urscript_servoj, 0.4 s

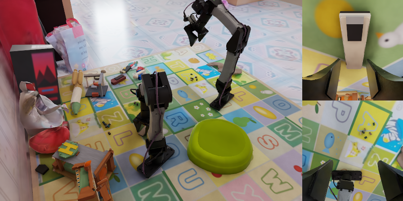R joints -10 85 110 -88 -5 -10, 273 -350 310, 46 0 -89, 2 -100 1, 87. L joints -34 86 42 -45 0 46, 178 219 13, 1 -1 -100, -98 -18 -1, 49. Camera -418 802 873, 53 -58 -62, -73 -68 0
servoj([-0.1748, 1.4900, 1.9227, -1.5301, -0.0810, -0.1743]) # right
rq_move(0) # right
servoj([-0.5969, 1.5089, 0.7292, -0.7794, 0.0038, 0.7947]) # left
rq_move(110) # left

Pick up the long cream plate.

servoj([-0.6027, 1.4938, 0.7389, -0.7967, 0.0011, 0.7871]) # left
rq_move(255) # left
